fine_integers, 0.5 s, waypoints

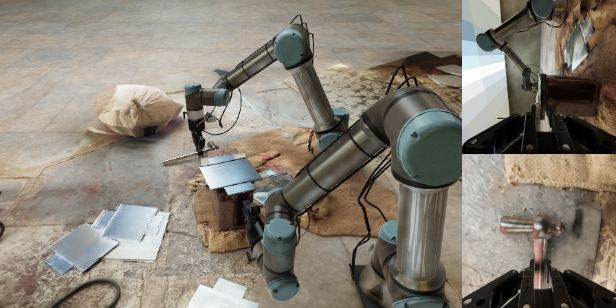R 608 -372 18, -6 12 -99, -38 92 13, 22. L 408 211 178, 26 -96 -1, -1 1 -100, 25. Camera 449 1071 908, 1 -85 -53, -100 -1 0
60794,-37202,1752,6098,-30422,-1974,2231,40764,21141,17751,-2873,20949,-20701,2504

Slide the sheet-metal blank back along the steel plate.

60962,-37265,1368,6088,-30814,-154,39,40758,21136,17817,-2782,20926,-20681,2463
